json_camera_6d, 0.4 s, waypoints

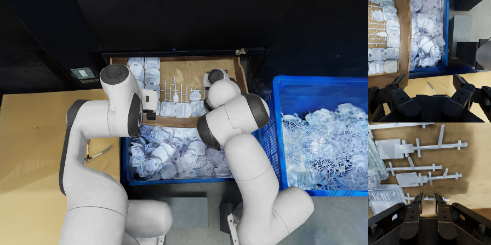R 226 -209 1393, 28 -5 96, 6 -100 -7, 20. L -163 -2 926, 2 36 93, 1 93 -36, 85. Camera 1622, -1 -35 -94
{"right": {"position": [0.226, -0.209, 1.393], "rotation": [-0.958, -0.078, 0.278, 0.060, -0.996, -0.073], "gripper": 0.020}, "left": {"position": [-0.163, -0.002, 0.926], "rotation": [1.000, -0.012, -0.013, 0.006, 0.935, -0.355], "gripper": 0.085}}

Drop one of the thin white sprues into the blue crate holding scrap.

{"right": {"position": [0.226, -0.208, 1.397], "rotation": [-0.959, -0.088, 0.271, 0.076, -0.996, -0.055], "gripper": 0.018}, "left": {"position": [-0.163, -0.002, 0.926], "rotation": [1.000, -0.012, -0.013, 0.006, 0.935, -0.355], "gripper": 0.085}}
